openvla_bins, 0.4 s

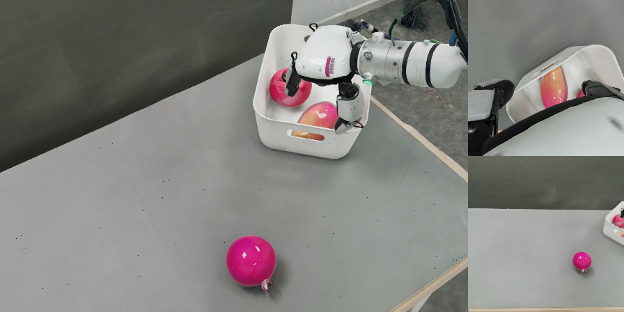R 145 -83 854, -9 57 82, -70 -62 35, 87, tips 11 15 158, 12 130 166, -3 67 86, -21 69 81, -40 70 72. Camera 752, -1 -62 -78

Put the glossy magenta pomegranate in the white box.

98 186 89 133 105 107 255 128 128 128 128 129 128 128 128 128 128 128 128 128 128 128
